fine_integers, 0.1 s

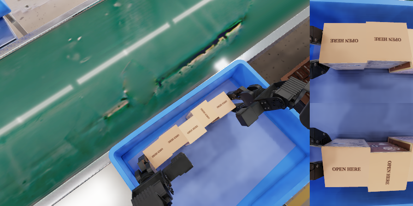R 414 -178 58, 34 17 -93, 94 -1 34, 29. L 415 196 60, 35 -16 -92, -94 -2 -35, 30. Camera 377 191 844, 24 -18 -95, -60 -80 0
41410,-17751,5827,20790,21108,5517,2866,41544,19609,5997,-20776,20966,-5505,2959

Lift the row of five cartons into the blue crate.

41144,-18268,6382,20719,21213,5639,2756,41393,20052,6695,-20756,21082,-5681,2834
